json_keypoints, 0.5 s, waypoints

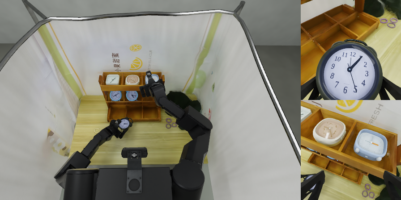R 567 -69 440, 68 22 -70, 37 -92 7, 97. L 443 121 124, 61 -57 -55, -71 -70 -6, 85. Camera -85 -39 1355, 52 -3 -85, -2 -100 3
{"right": {"points": [485.7, -95.4, 524.8, 544.9, -14.9, 436.3, 588.6, -123.2, 444.5]}, "left": {"points": [369.8, 189.8, 189.3, 405.8, 84.1, 120.7, 480.5, 158.4, 126.5]}}

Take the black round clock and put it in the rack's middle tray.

{"right": {"points": [420.5, -92.2, 423.3, 437.0, 5.4, 333.4, 532.6, -58.9, 358.5]}, "left": {"points": [428.3, 177.1, 206.4, 438.1, 77.6, 132.6, 498.8, 94.1, 146.5]}}
